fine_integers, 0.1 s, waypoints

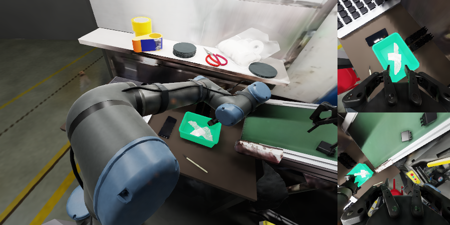R 378 -370 404, 0 0 -100, -65 -76 0, 60. L 510 -66 187, 21 31 -93, 82 -57 0, 46. Camera -6 20 778, 63 19 -75, 33 -94 3
37801,-37013,40392,29451,-10890,16,5957,51024,-6603,18673,-25871,-13621,-5033,4614

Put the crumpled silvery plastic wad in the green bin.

done
